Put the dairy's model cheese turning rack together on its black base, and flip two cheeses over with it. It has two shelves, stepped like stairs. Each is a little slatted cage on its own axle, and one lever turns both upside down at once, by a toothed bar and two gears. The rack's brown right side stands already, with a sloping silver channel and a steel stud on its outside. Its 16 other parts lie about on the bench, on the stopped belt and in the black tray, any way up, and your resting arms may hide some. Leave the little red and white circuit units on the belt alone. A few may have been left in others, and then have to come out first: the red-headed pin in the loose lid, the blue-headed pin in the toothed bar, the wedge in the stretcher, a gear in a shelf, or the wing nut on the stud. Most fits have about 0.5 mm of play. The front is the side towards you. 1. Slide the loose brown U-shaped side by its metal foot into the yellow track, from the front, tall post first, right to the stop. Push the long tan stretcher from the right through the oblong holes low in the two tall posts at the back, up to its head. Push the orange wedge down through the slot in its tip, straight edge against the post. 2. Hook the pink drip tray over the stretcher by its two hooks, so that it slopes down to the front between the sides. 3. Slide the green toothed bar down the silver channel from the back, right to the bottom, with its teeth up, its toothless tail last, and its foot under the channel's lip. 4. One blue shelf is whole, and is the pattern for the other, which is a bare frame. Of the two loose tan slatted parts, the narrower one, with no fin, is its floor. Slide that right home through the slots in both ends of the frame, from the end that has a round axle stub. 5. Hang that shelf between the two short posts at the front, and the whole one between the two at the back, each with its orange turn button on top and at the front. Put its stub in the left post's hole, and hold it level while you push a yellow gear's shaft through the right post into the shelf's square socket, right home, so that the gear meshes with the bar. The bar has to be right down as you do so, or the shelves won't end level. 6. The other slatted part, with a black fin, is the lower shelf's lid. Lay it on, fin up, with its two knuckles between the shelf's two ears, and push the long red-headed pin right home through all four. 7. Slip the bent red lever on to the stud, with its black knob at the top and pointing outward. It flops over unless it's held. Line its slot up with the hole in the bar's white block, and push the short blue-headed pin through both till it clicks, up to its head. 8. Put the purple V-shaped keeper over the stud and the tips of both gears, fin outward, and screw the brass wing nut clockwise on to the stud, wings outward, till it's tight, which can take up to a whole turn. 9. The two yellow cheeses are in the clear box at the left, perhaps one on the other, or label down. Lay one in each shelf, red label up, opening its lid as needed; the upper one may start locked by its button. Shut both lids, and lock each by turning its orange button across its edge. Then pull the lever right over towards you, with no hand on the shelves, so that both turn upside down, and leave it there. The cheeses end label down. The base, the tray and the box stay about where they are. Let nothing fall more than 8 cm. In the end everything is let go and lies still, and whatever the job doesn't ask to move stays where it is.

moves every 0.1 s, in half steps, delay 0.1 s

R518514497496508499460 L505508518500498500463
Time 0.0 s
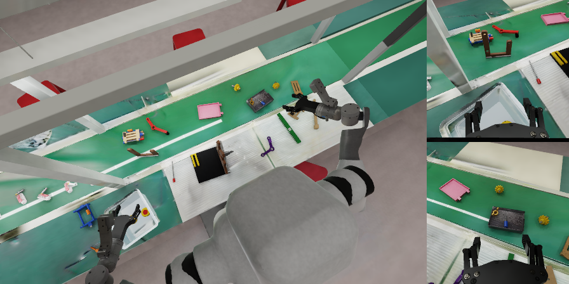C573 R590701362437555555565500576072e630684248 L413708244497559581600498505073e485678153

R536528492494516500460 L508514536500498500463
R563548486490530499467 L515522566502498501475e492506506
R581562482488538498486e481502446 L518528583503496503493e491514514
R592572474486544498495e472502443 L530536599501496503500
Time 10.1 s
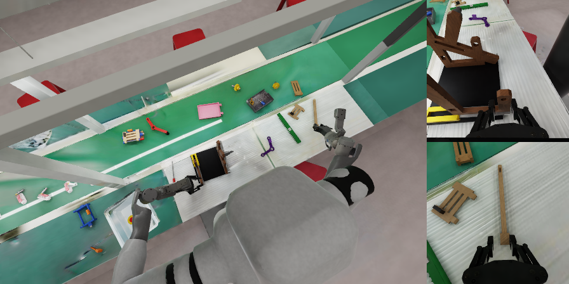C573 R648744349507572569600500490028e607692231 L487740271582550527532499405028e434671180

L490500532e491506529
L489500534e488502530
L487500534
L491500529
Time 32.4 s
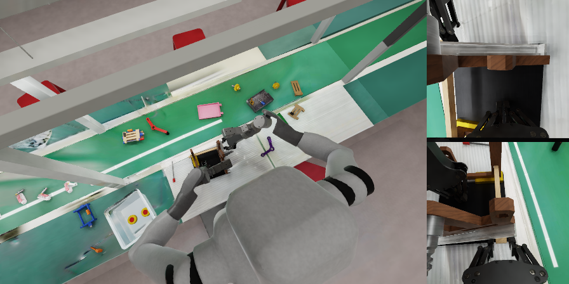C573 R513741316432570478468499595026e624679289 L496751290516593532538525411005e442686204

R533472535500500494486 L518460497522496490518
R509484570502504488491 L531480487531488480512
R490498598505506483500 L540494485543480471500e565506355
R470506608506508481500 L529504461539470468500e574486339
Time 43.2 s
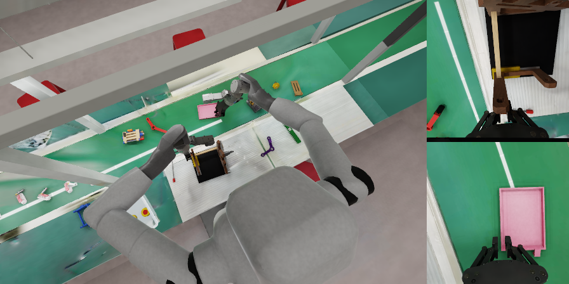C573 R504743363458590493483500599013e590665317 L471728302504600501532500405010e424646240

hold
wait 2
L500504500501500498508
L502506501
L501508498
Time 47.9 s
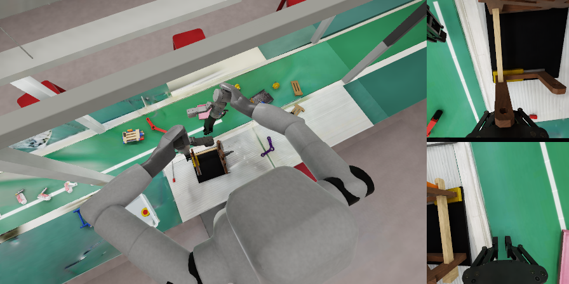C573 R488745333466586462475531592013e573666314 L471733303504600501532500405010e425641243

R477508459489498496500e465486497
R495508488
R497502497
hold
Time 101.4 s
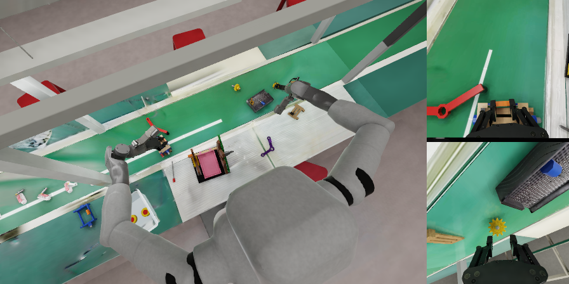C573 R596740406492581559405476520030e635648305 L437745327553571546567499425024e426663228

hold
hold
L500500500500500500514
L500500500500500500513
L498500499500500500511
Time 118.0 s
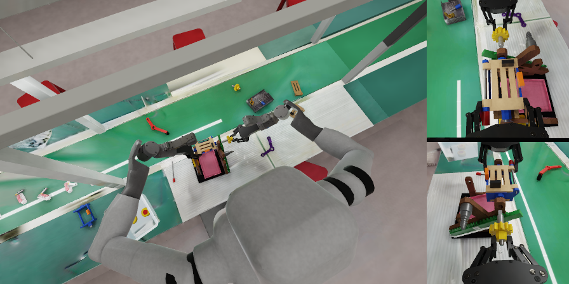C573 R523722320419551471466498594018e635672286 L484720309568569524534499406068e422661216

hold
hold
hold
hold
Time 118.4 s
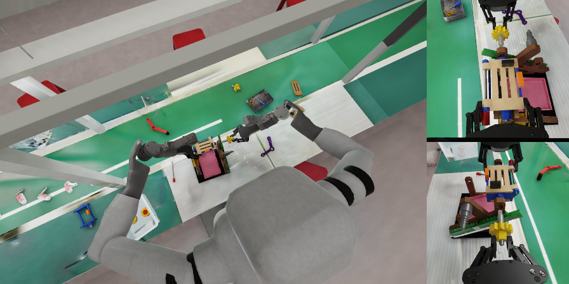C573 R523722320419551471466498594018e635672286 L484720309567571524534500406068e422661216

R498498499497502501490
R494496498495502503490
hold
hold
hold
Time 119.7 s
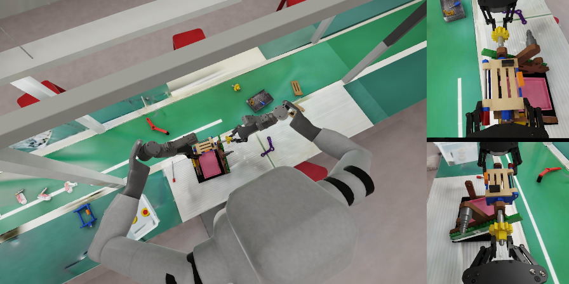C573 R522721319418549471466500594018e634673286 L484720309566571524534500406068e422661216

R489500496
R489500496
R490500499
R490498499e500496508
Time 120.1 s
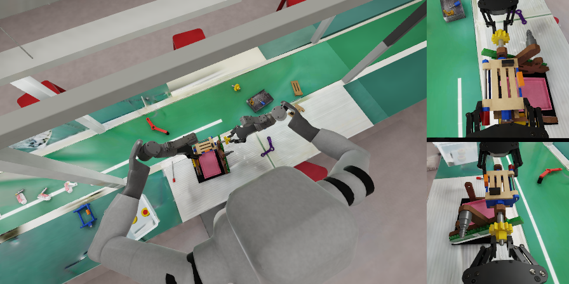C573 R520722318418549470466500594018e633673286 L484720309566571524534500406068e422661216

R490498497e500496508
R490500497
R489500496
R492498498
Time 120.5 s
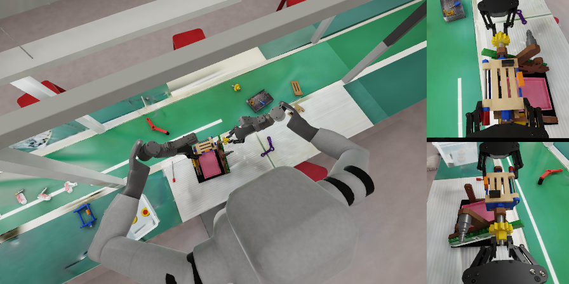C573 R518722318418549470466500594018e633673287 L484720309566571524534500406068e422661216

hold
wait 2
R496500501
R494500500
R492500498
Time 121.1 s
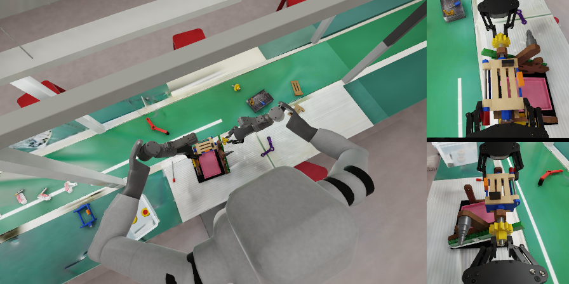C573 R517721317418549471466500594018e632674287 L484720309566571524534500406068e422661216

R492500498
R490500497
R489498496
R500500500
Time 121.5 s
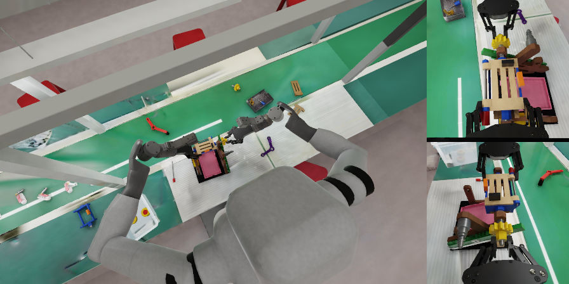C573 R516722317418550471466500594018e632674288 L484720309566571524534500406068e422661216

R500500500
hold
hold
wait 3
L501502498
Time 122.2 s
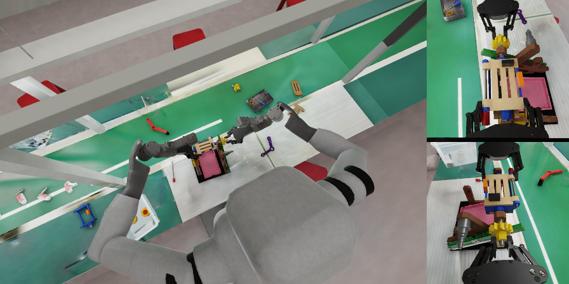C573 R516722317418549471466500594018e632674288 L484720309566571524534500406068e422661216

R503500499 L501502498499502497490
hold
hold
hold
hold
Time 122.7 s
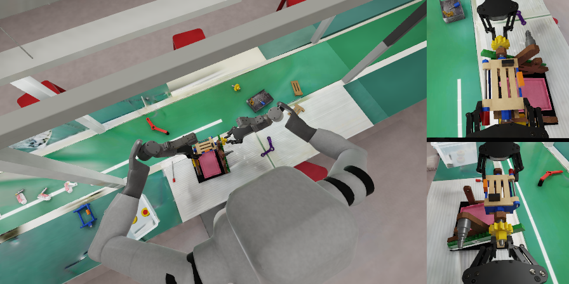C573 R516721317418549471466500594018e632674288 L484720309567570523533500406068e422661216

R498500499
R497500497
R493500496
R490500497
R489500494
R500500500
R500500500
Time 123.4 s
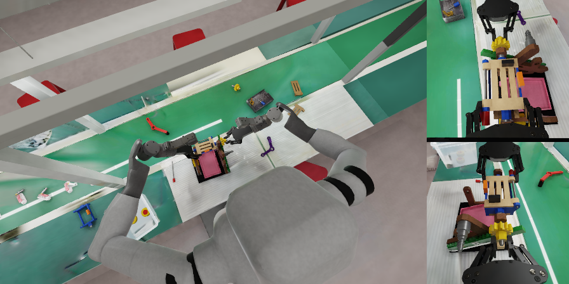C573 R515721317418549471466500594018e631674288 L484720309567570523533500406068e422661216

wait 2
R496500499
R492500498
R490500497
R489500496
R492500498
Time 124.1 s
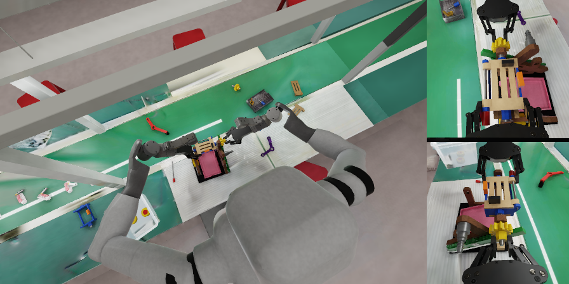C573 R514721317418549471466500594018e631675288 L484720309567570523533500406068e422661216

R500500500
hold
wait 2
L502500501500500500514
L502500501500500500505
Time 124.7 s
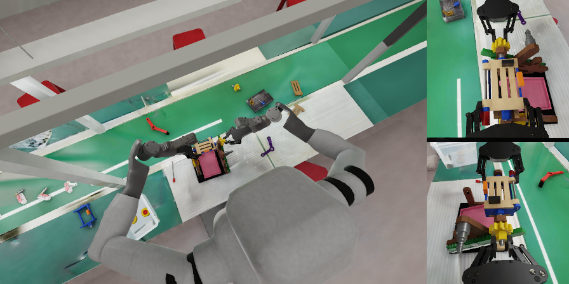C573 R514722317418549471466500594018e631675288 L484720309567570523533500406068e422661216

L502500501500500500504
hold
hold
hold
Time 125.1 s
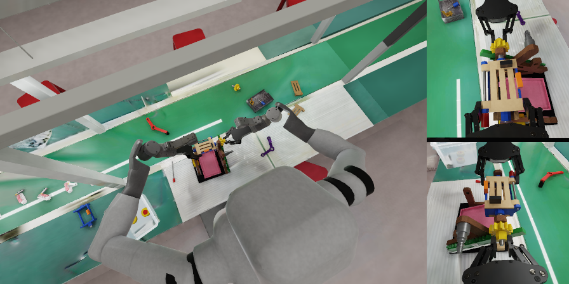C573 R514721317418549471466500594018e631675288 L484721309567570523533499406072e422661216

R496500499
R494500498
R494500498
R494500498
R494500498
R500500500
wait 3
R500500500500500500514
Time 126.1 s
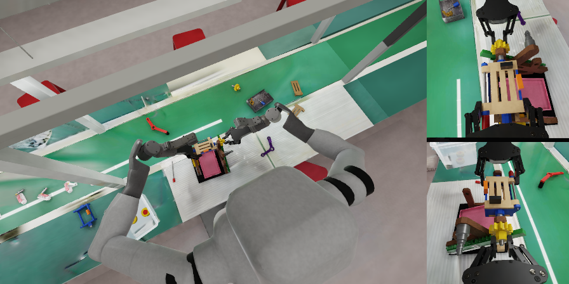C573 R513722316418549471466500594018e630675288 L484720309567570523533499406072e422661216

R500500500500500500508
hold
hold
hold
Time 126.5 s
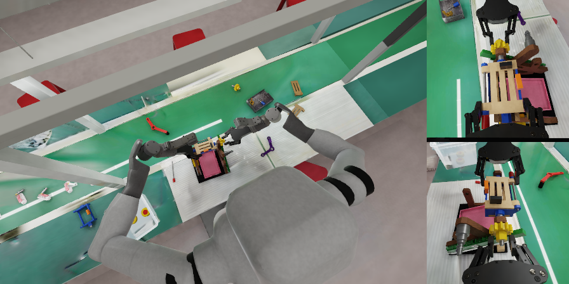C573 R513721316418549471466500594027e631675288 L484720309567570523533499406072e422661216

hold
R517490505 L487486496
R534480513 L471472491
R550478522501502498531 L456464486
R557478524501504498531 L453460483499498502500
R573500542497518497520 L435472467495486503460
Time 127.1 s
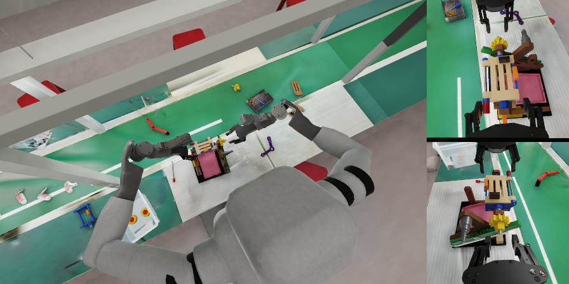C573 R520717320418549472467500595044e635671287 L478715306567570523533499406072e420657212

R584520558495532494505 L421484452492478504460
R599536567495540490500 L405500435490470505460
R604538570495542490500 L401504427488466505477
R607540572494544492500e535472456 L397508420486466506489
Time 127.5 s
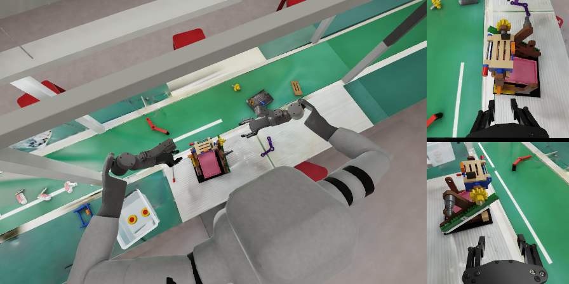C573 R537720332415551490490503599056e644663282 L461712296561573531550495413025e418648197

R607538572496544492500e528480457 L397508420487466507500
R607538572495546494500 L397508420487464507500
R610536570495546494500 L397508420487462507500
R611536568498548493500 L398508418489462507500
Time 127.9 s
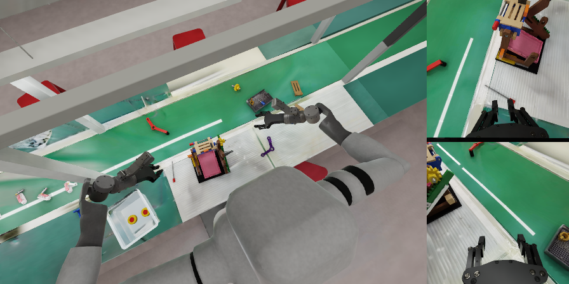C573 R558727348418554516523506597056e650658274 L439713281548578539571491430018e419634181

R611534568500548494500 L399510416489462507500
R609536566499548496500e499522458 L401510416492460506500
R613536567499550497500e492532460 L399510416494460506500
R613532567499552497500 L395512413491460508500e526428483
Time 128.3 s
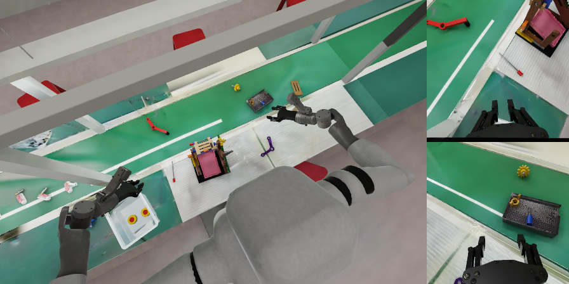C573 R581733363430557543555504583056e651659267 L419713265533582547588491454018e424619170

R613530567501552498500 L395510414494458506500e521436492
R609528566503552499500 L395512414492458506500
R611528566503552499500 L394514416492458506500
R609524568502552501500 L390514423491454503500
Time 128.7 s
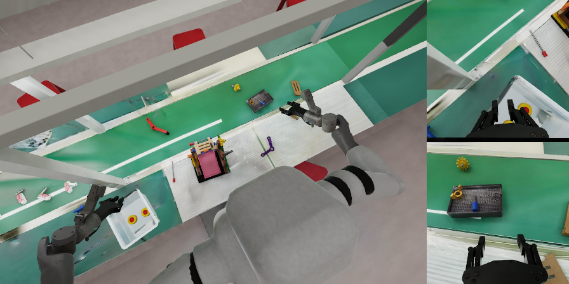C573 R604739377452557567582503557056e648666262 L397715249514585550598494483018e429608168

R607526565502552501500e460552500 L388516429488452498500
R594522555504544499500e458550506 L385524439484450497500
R582518547504538499500 L384534449482448497500
R561514534503528499500 L396556463480452498500
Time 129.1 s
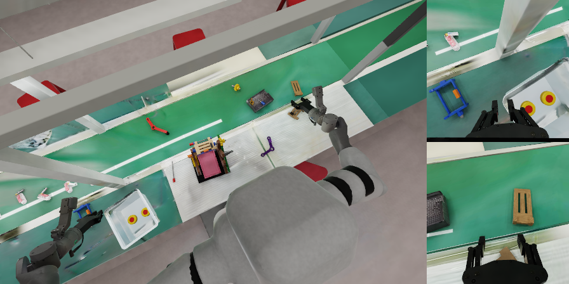C573 R625744389478555580597501526056e641674262 L374719235498590544598493519018e427611169

R541512523502518501500 L407576471477454499500
R520508510502508501500 L430578482482464498500
R505502504 L445572489485472500500
L463554492489480501500
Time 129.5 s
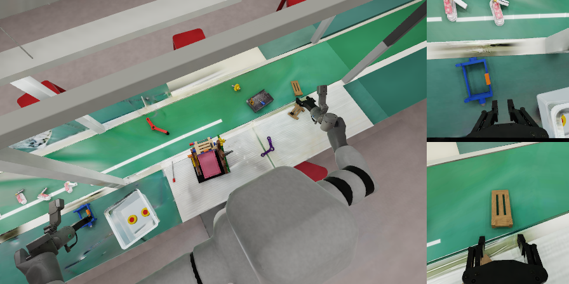C573 R632746393487554583599501515056e638677264 L357734229488596527588498548018e421626175

L473538498495486503500
L484518497497492501500
L496506501
hold
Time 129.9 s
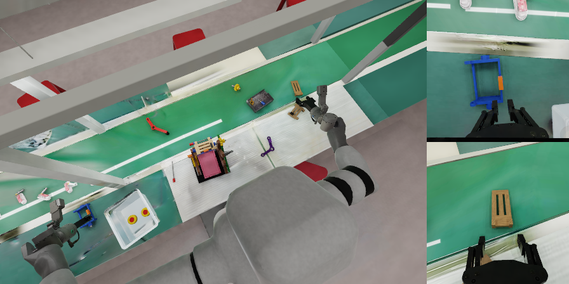C573 R632746393487554583599501515056e638677264 L353740228485597521583501556018e420634179

hold
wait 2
L500510500
L499520502
L501534503
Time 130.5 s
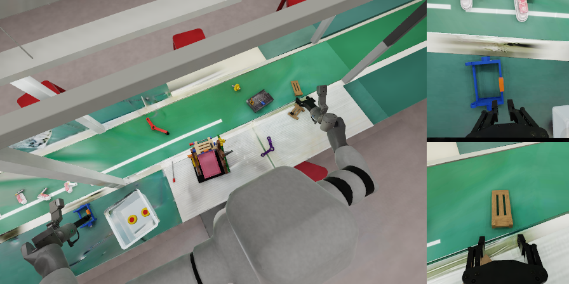C573 R632746393487554583599500515056e638677264 L352741228485596522583500556018e420635179

L502544501
L500544500
L497540503
L497526503
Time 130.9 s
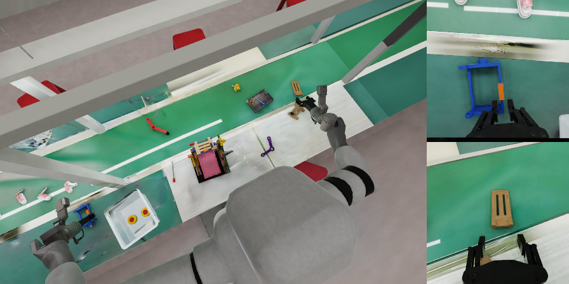C573 R632746393487554583599500515056e638677264 L352749229485597522583500556018e419640182

L499514504
L498504499500500500482
L500502500500500500482
L498500499500500500493
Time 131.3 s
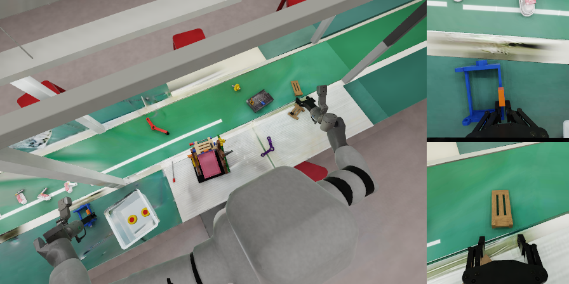C573 R632746393487554583599500515056e638677264 L352752230485597522583500556006e419643184

hold
hold
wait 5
R501494511490500499500
R500488521480498498500
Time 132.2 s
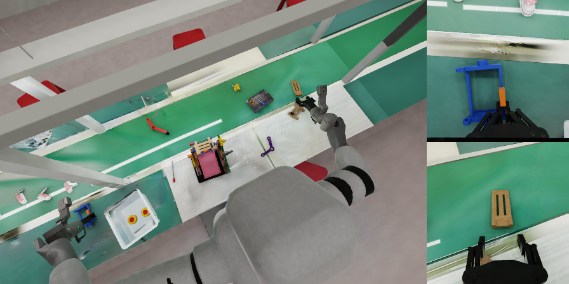C573 R632747393487556582599501515056e638677266 L352752230485597522583500556004e419643184

R499474542467498498500
R495472551459498498500
R492466567455504496500
R488474572449510496500
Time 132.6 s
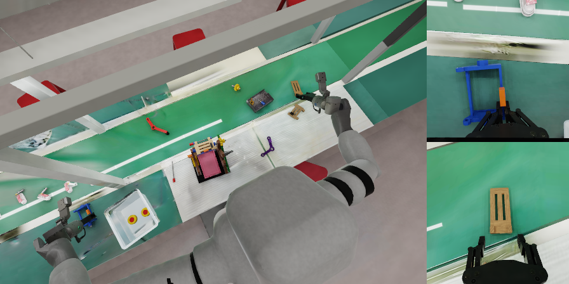C573 R632745400489576564599502514056e638671280 L352752230485597522583500556004e419643184

R484472564458514495500
R483466553466518494500
R482476532478516497500
R483480522485512500500
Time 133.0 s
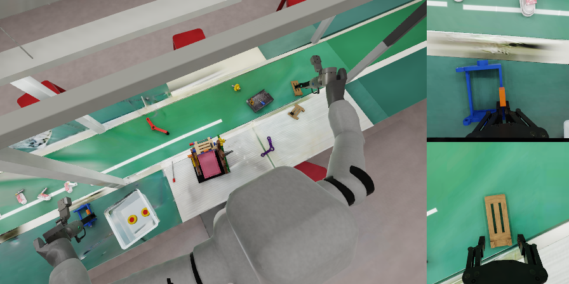C573 R631742409498592539600500503057e625664305 L352752230485597522583500556004e419643184

R496492507492506500500
R492494504
hold
hold
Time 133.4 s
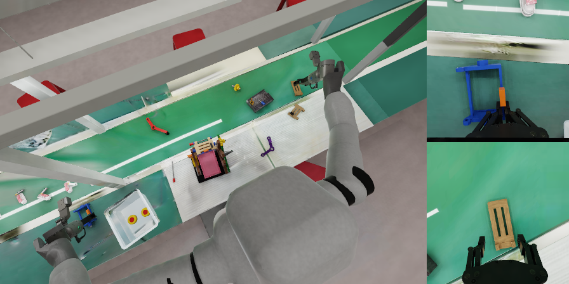C573 R629740411500594535600500500057e620660311 L352752230485597522583500556004e419643184

hold
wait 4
R503504497506494500500
R506508494512488502500
R515514473522484503500
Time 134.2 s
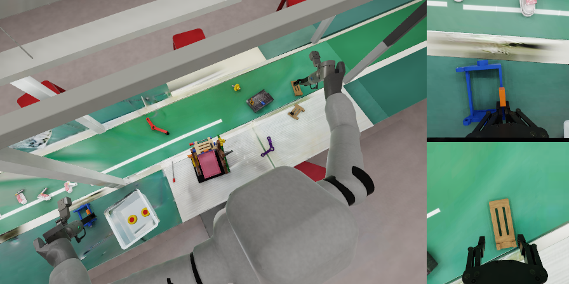C573 R629740411498593537600501502057e623662307 L352752230485597522583500556004e419643184

R520514456531480501500
R527520433532486498500
R522522423532494498500
R515524433523498499500
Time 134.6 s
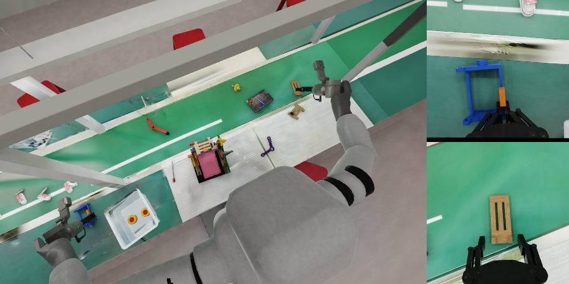C573 R632741403492581557599501513057e636668289 L352752230485597522583500556004e419643184

R509524446515500500500
R503510476508500500500
R503504490
R501496503
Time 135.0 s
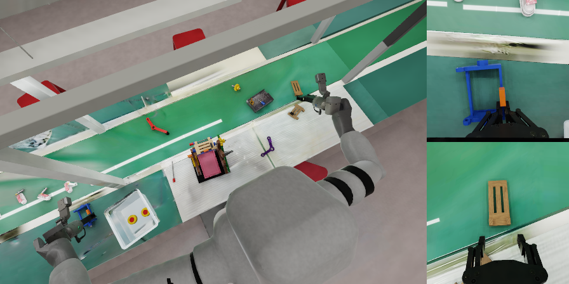C573 R633745395491576564599500513057e641671275 L351752230485597522583500556004e419643184

R499496502
hold
R499496502
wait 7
R500508508
R498514514
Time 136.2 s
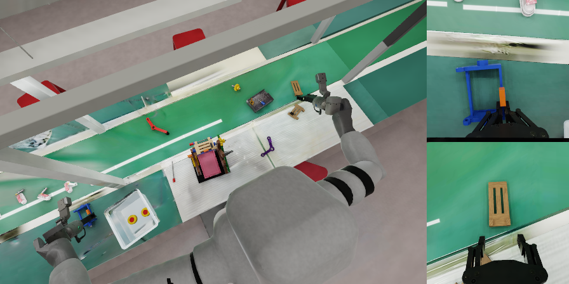C573 R633745395491576565599500514057e641671275 L351752230485597522583500556004e419643184

R493522521
R494528527
R494528527
R492524527
